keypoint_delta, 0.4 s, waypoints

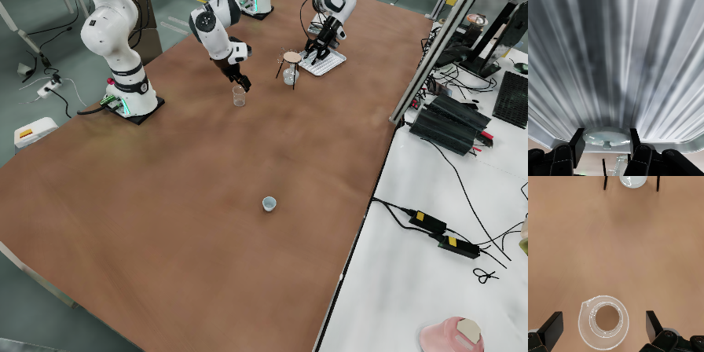R -48 775 1013, 30 90 31, 73 0 -68, 86. L 297 852 1353, -51 69 -51, 71 1 -70, 51. Camera 869, 6 82 58, 100 -7 0

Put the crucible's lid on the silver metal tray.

R500531504498501502500504492 L499500500472500528529501471
